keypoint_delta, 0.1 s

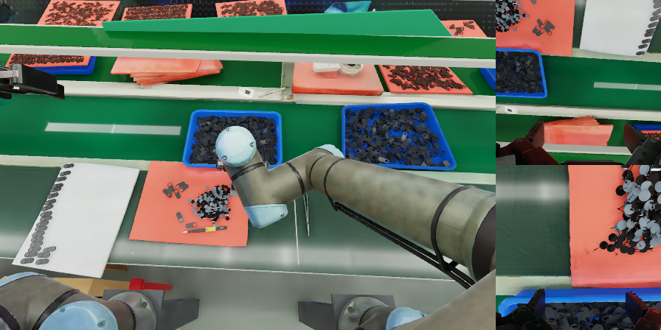R -19 686 337, 2 95 31, -100 0 5, 87. L -371 322 309, 0 87 50, -100 0 -1, 87. Camera 755, -1 89 46, 100 1 0

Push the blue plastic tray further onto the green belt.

R464515504504501500495501500
